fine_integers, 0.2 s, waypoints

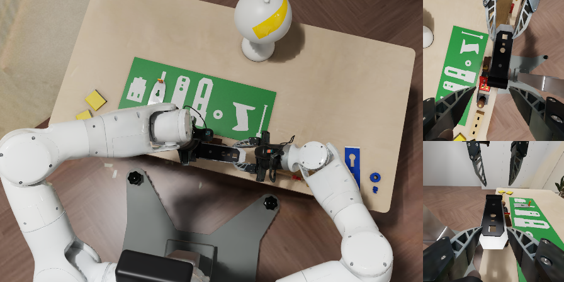R 390 -113 165, -5 86 -51, 100 6 1, 50. L 393 19 213, 7 -16 -98, -98 -20 -3, 65. Camera 163 -93 1413, 20 5 -98, 20 -98 -1
38992,-11282,16485,-15296,-16356,-8837,4986,39254,1868,21334,23559,-19326,2374,6495

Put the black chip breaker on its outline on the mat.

38976,-11279,16492,-15300,-16332,-8856,3818,38928,1497,21319,23254,-19678,2251,6625
